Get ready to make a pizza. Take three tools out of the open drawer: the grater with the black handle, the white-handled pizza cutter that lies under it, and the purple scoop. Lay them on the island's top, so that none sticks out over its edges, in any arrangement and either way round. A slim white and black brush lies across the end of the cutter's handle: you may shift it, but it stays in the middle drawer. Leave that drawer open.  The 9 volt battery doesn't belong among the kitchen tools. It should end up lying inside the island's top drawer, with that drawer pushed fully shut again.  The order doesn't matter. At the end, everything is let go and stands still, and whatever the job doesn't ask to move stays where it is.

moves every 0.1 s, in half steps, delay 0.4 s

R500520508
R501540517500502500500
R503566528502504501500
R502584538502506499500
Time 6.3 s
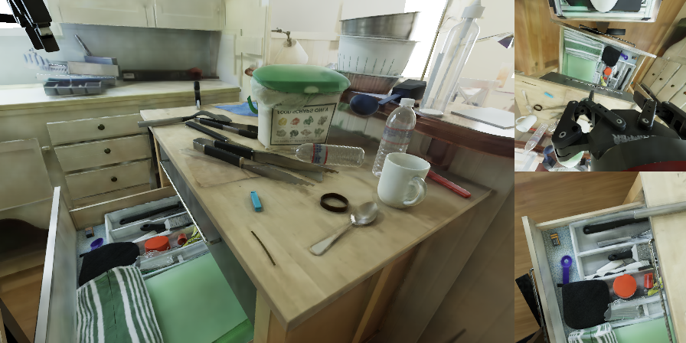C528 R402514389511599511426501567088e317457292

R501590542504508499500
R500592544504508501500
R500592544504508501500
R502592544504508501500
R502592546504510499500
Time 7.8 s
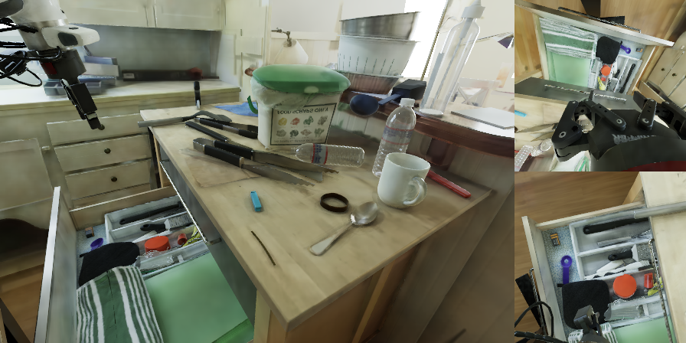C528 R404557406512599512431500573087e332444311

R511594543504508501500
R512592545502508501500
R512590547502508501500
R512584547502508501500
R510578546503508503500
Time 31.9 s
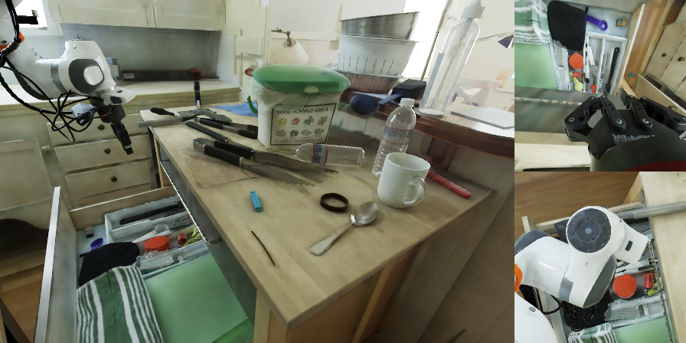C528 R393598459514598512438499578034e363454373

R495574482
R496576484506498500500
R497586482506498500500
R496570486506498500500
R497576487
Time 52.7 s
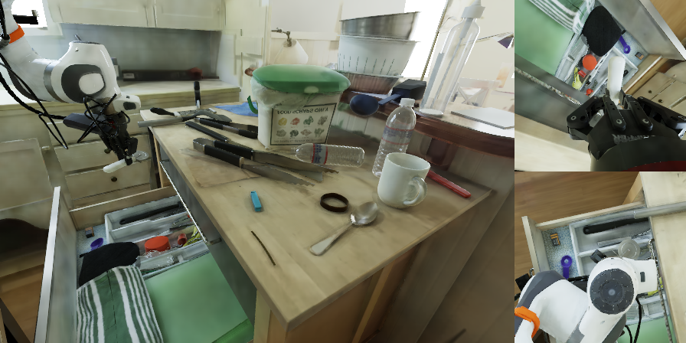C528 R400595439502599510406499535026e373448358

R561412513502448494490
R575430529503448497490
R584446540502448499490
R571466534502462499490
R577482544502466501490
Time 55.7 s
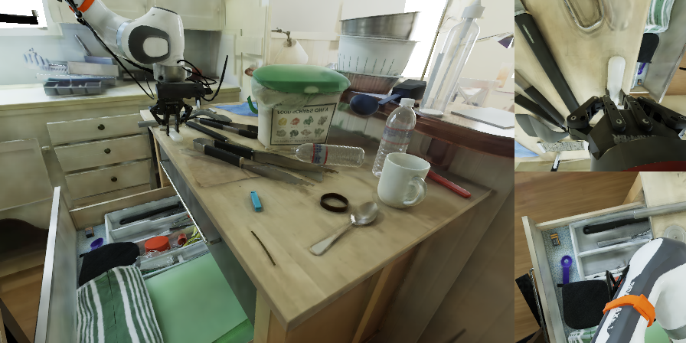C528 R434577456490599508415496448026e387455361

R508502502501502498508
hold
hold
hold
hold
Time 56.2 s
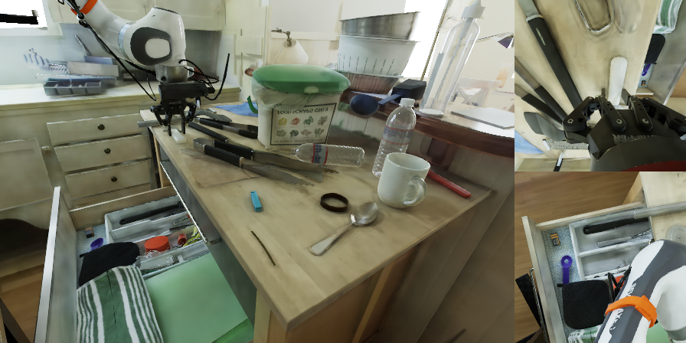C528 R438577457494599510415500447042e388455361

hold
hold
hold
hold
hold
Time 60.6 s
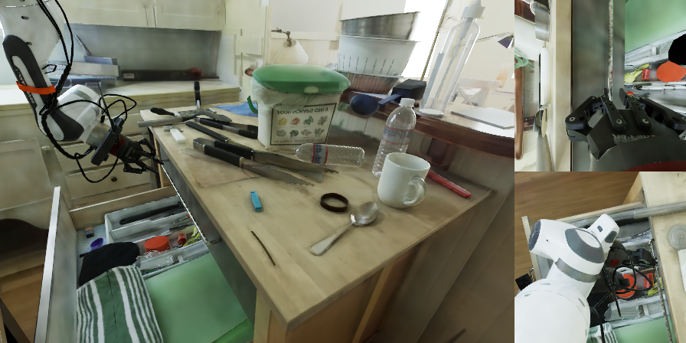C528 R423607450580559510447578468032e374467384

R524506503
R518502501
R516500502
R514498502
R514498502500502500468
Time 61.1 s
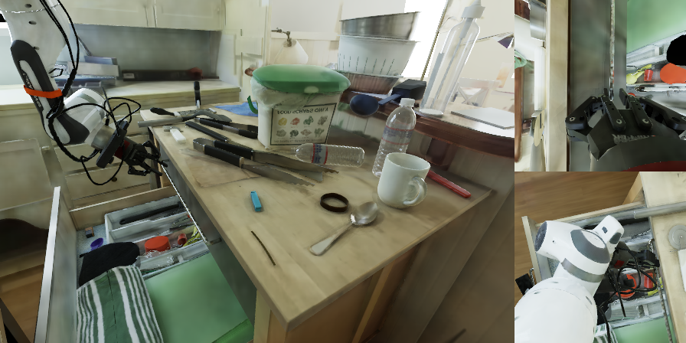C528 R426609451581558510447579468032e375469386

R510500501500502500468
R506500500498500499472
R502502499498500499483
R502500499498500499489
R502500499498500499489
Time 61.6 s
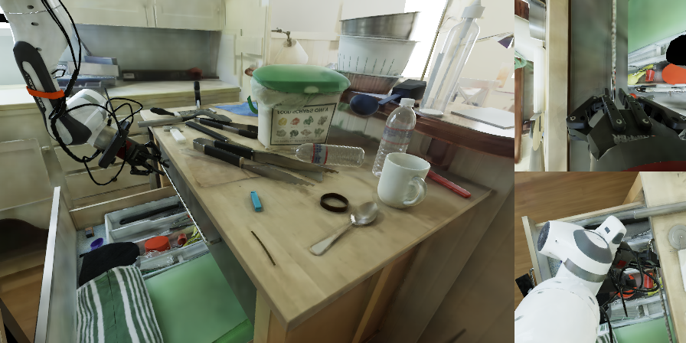C528 R428609451581558509448579468017e376469386

R502500499498500499489
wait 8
R490500491
R478500483
R451500468
R426500452
R424500452
R405500440
R392500433
R405500440
R397500436
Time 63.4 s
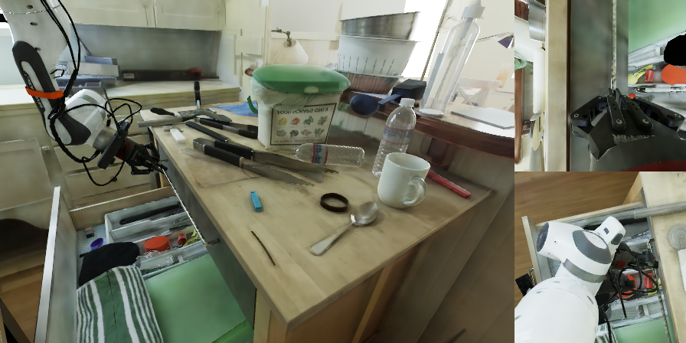C528 R425609449581557510448579468011e374468386

R397500436
R410500444
R413500447
R418500450
R426500454
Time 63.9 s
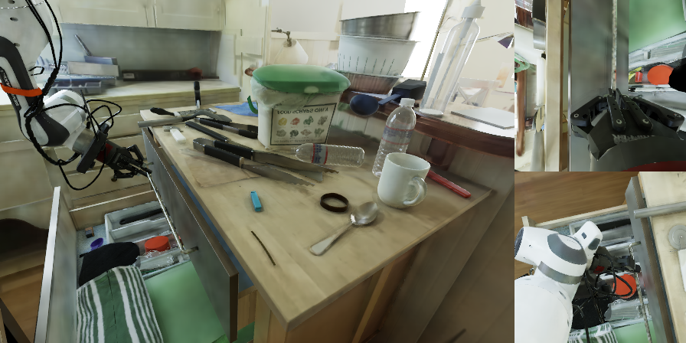C528 R414609443582557510448580468011e370466385

R431500458
R438500462
R446500468
R452500470
R454500473
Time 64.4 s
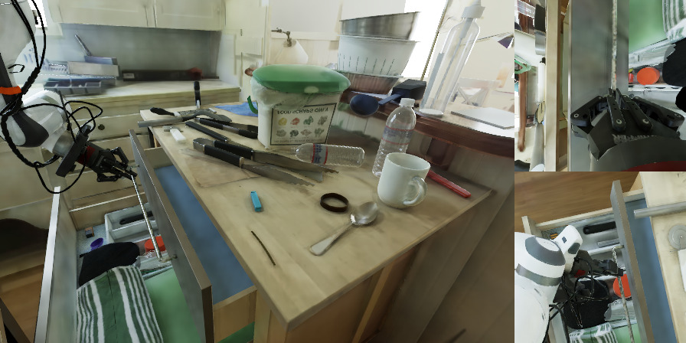C528 R405609437582557510448580468011e366464384

R454500473
R450500470
R448500469
R454500473
R459500476
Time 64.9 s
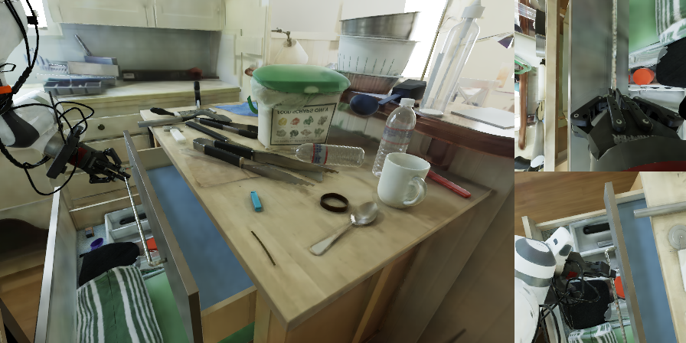C528 R401609434582557510448580468011e364463384

R465500478
R466500480
R468500481
R468500481
R468500481
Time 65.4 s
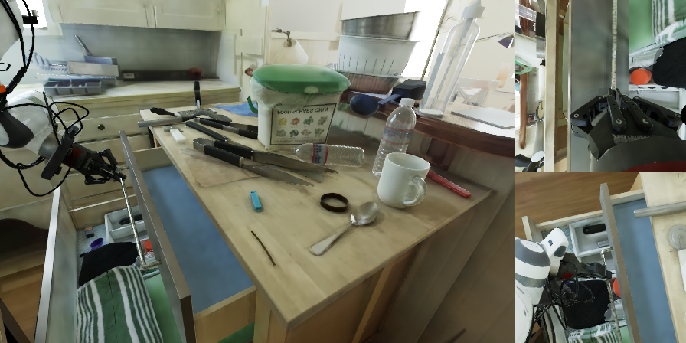C528 R398609433582557510448580468011e363463383

R468500481
R468500481499500502521
R468500481499500502521
R468500481499502502520
R478496481498502499510
R490494485
R497494489
R499494489
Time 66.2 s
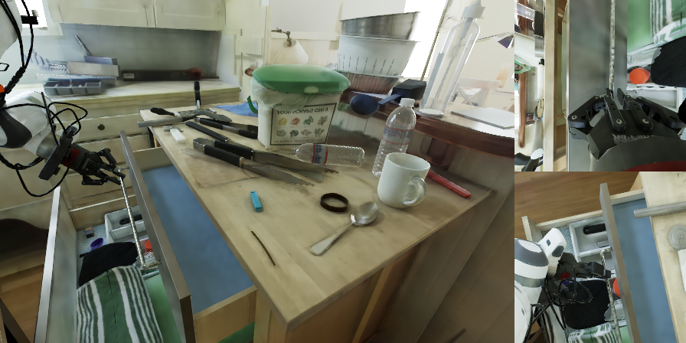C528 R396610433581558510448579468026e362463383

R499494489
R500494492
R500494494
R501496496
hold
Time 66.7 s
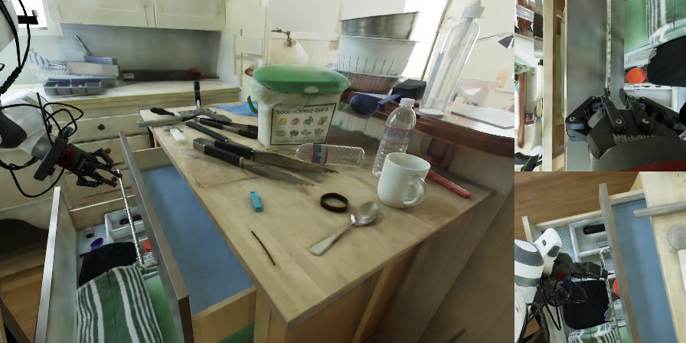C528 R394610432581558509447579468032e362463383

hold
R503500503
R503500505
R503500505
R503500505
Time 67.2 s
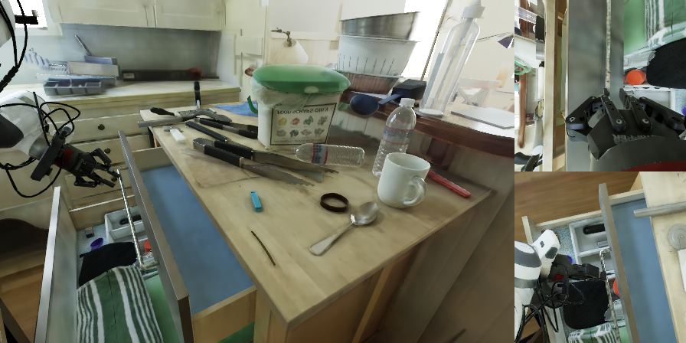C528 R394609430581557509448579468032e361462383

R503500505
R503500505
R503500505
R503500505
R503500505
R503500505
R503500505
R503500505
R503500503
R503500503
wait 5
R486492498
R472482496
R449474498499496504500
R430466499496490505500
R426480506492478512500
R431496508487468517500
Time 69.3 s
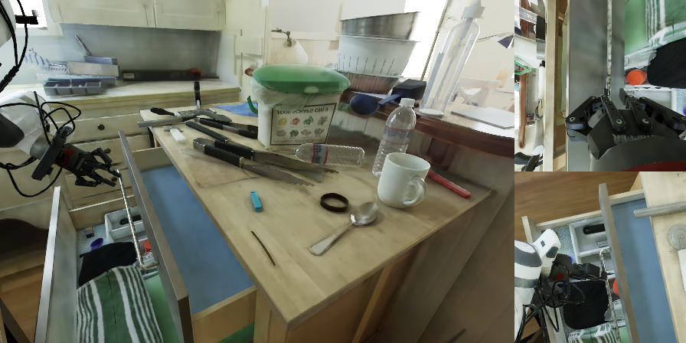C528 R394609431581557509448579468032e361461382

R439518510483460522500
R446530514483456524500
R448536517482454526500
R451540518482452528500
R451542518482452528500
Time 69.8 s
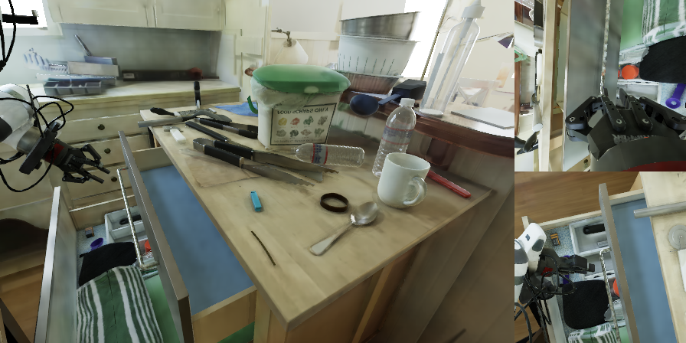C528 R382608434576564515447573456032e359460380

R451546518479452530500
R450550517479454530500
R447554518477454529500
R445558524477454529520
R445562526477452529520
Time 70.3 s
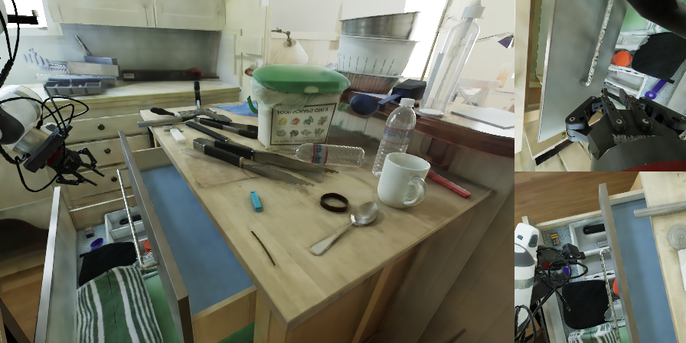C528 R373615438558576527454559434032e362460380

R447570527478452527516
R449578525476454527506
R452590522472454525500
R452598522470456525500
R453608518469464529500e544602564
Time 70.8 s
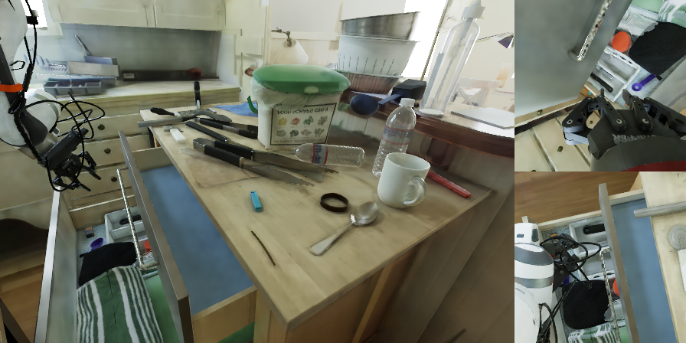C528 R365623443537588530468543415052e367464384

R453614514471472531500e545610562
R460592510478482525500
R462592504480494528500
R461594499479504531500
R461584498481506530500
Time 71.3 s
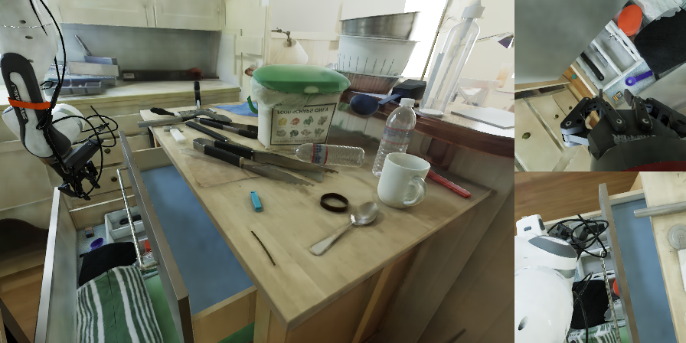C528 R359637446518596521487523404052e373475392

R464584496483510531500
R462578496486510529500
R461570498486512529500
R463560500489510526500
R467550499492510523500
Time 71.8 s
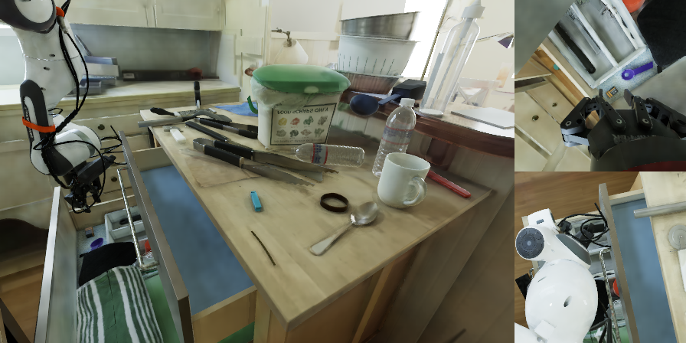C528 R355652446505600508485509401052e379490398

R471542498493508517500
R473534499492506514500
R473530499492506512500
R476528497493506510500
R476526495493506509500
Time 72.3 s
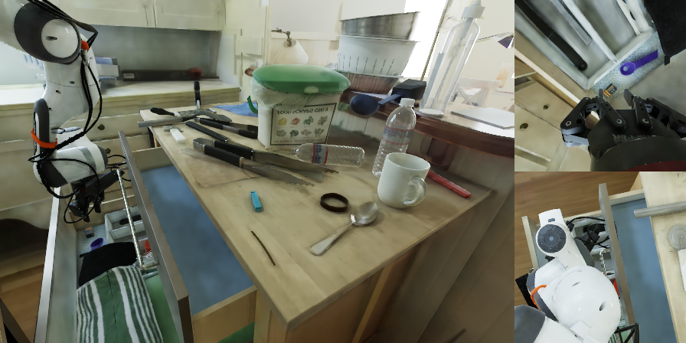C528 R352661445492600501479500402052e388501398

R479526494493506509500
R479522494494504507500
R483516495494502507500
R485510496495502505500
R485506496
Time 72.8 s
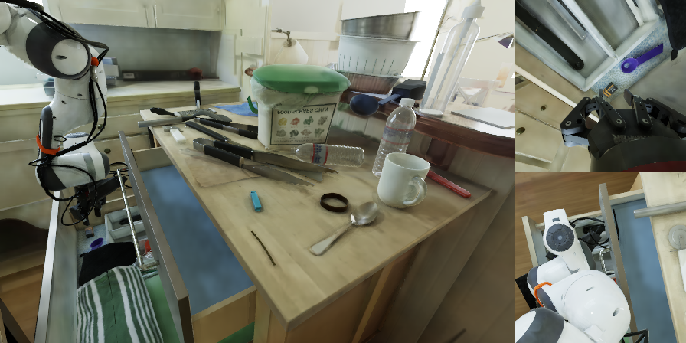C528 R351665445487599499476496403052e392507398

R485504496
R485504494
R487504494
R493504496
R497502497
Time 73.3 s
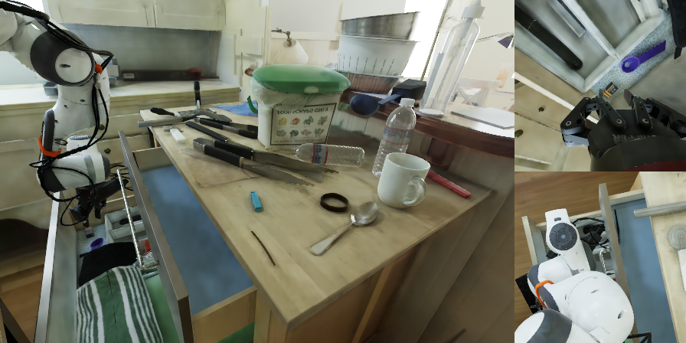C528 R350667445485599498476494403052e393509397

R500502500
hold
hold
hold
hold
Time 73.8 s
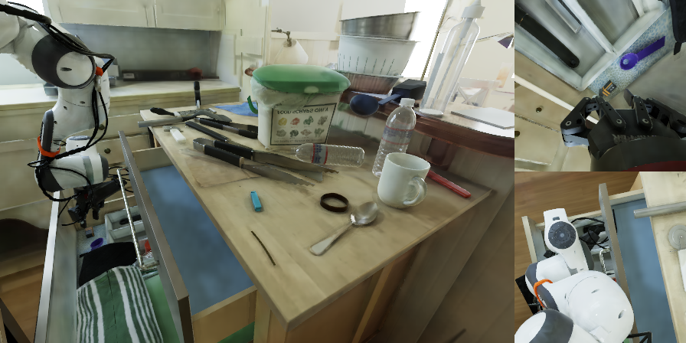C528 R348667445484599496475492403052e394510397

hold
R499506498
R499514498
R497530497
R494544498
R496540499
R498542499
R499540502
R499538504505496497500
R499534504505496497500
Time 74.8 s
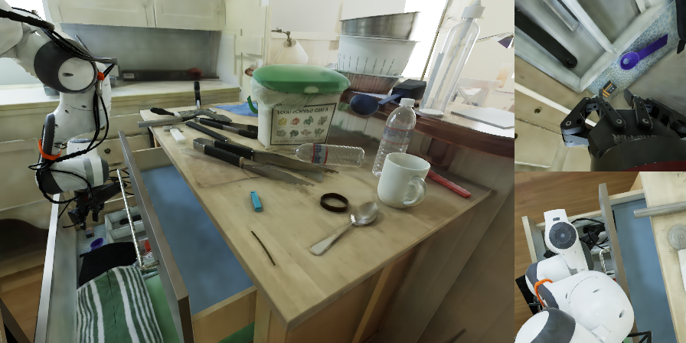C528 R347671444483598495475491404052e394513398

R498530506505496497500
R498528506507498498500
R500526506507498498500
R500524506507498498500
R498522508506498500500
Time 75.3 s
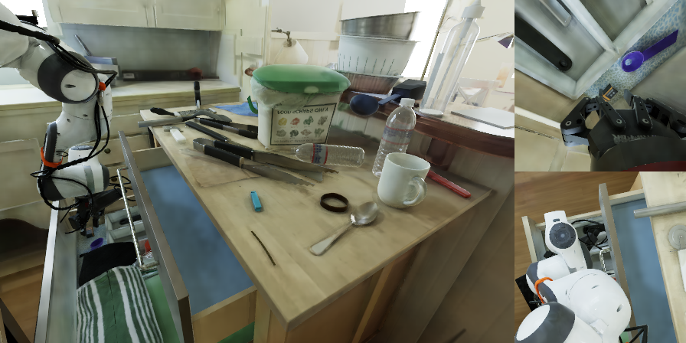C528 R346676443484599494475490404052e393518399

R498516508506500500500
R500510506506500500500
R500506506506498500500
R500504506506498500500
R500504506506498500500
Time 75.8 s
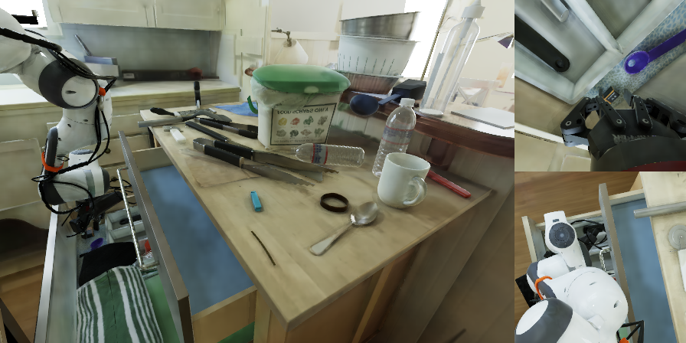C528 R346680443484599494475490404052e392521399

R499504504506498500500
R499504504
hold
hold
hold
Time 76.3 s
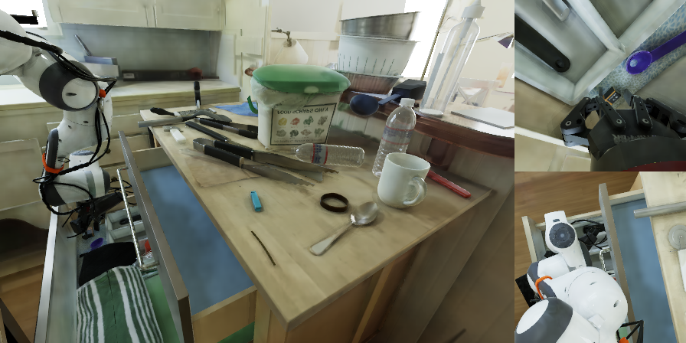C528 R346681444484599495476491403052e391522399

hold
hold
hold
hold
R501498498500500500460
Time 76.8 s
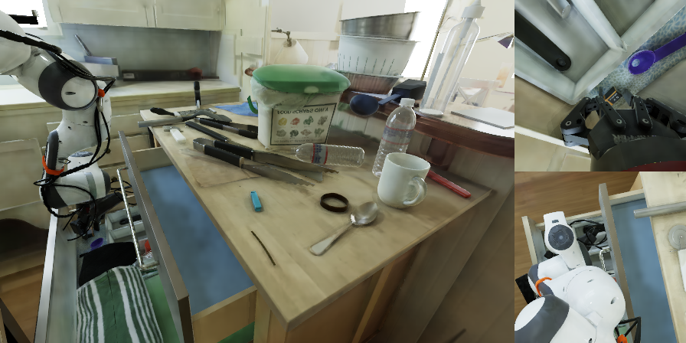C528 R346681444485599497476493403052e390523400

R501498498500500500460
R501498498500500500460
R501498498500500500463
R501498498500500500470
R501498498500500500470
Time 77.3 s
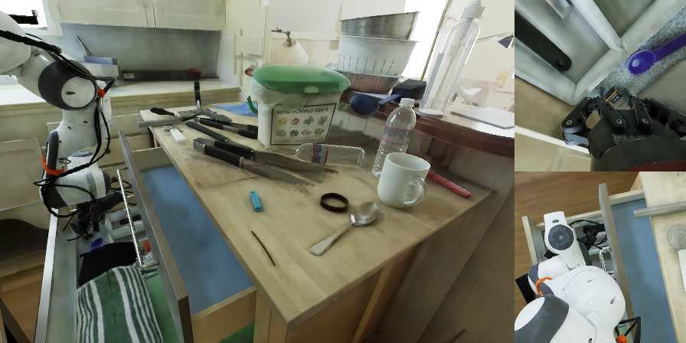C528 R346681444485599497476493403042e390523400

R501498498500500500470
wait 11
R503498497499502498490
R507498498499504496490
R513498499502506492490
R518496501503508488490
R523496500504508487490
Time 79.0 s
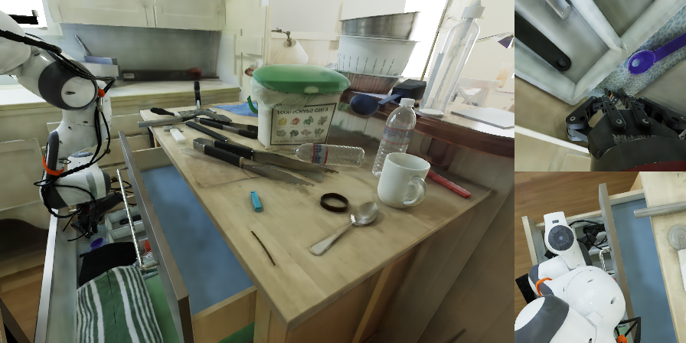C528 R346681444484599497475493403030e389522400

R524496503502510484490
R520496503502508486490
R516496502503508488490
R510496503502504492490
R508498502
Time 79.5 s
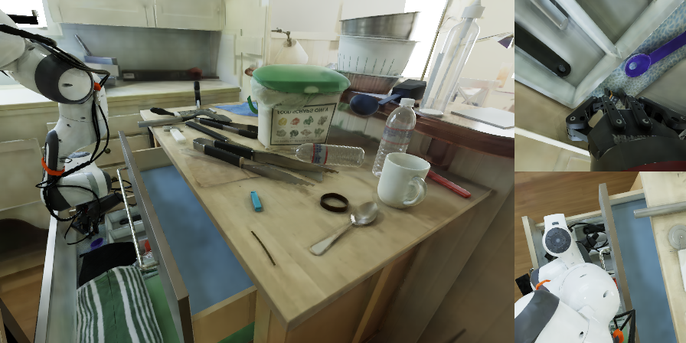C528 R348681443489599499471496404029e386521402

R503498503
R503498503
R501498502500500500514
R501498502500500500513
R499498502500500500513
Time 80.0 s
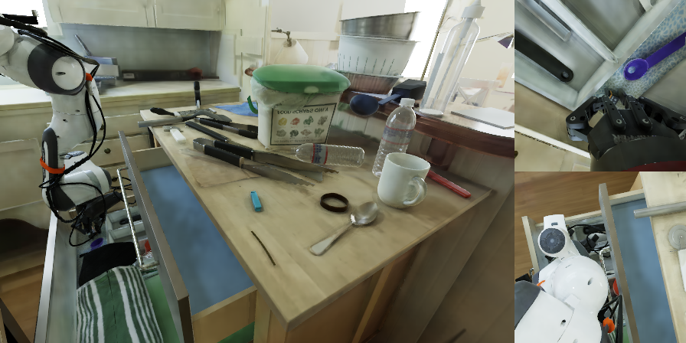C528 R350681443495600500467499405029e381518404

R499498502500500500505
hold
hold
hold
hold
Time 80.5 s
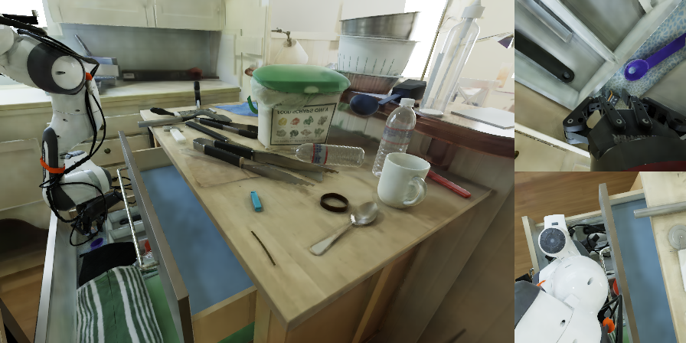C528 R351681444495600501467499406042e381518404

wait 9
R500502500498506499500
R498502501496512501500
R495502505494526500500
R490502506490538499500
R488504505487546501500
R484504504487548501500
R484506504487550501500
R486508504487550501500
R489508503487542501500
